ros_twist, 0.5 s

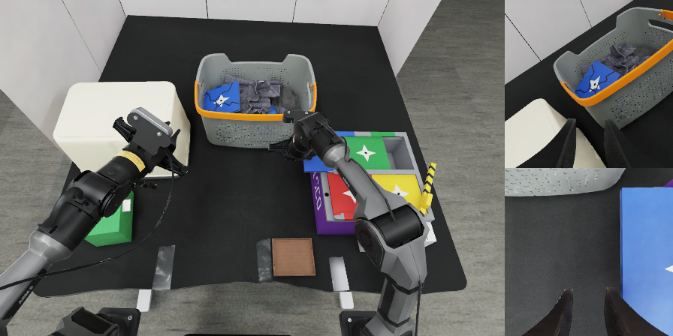R 447 -142 148, 30 0 -95, 0 -100 0, 22. L 374 158 352, 88 -30 -38, -44 -80 -40, 20. Camera -4 -7 857, 50 -2 -87, 1 -100 2

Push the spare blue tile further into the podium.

right_twist: {linear: {x: 0.000, y: 0.000, z: -0.002}, angular: {x: 0.00, y: 0.00, z: 0.00}}
right_gripper: {position: 0.022}
left_twist: {linear: {x: -0.196, y: 0.050, z: -0.122}, angular: {x: -0.37, y: 0.62, z: 0.21}}
left_gripper: {position: 0.020}
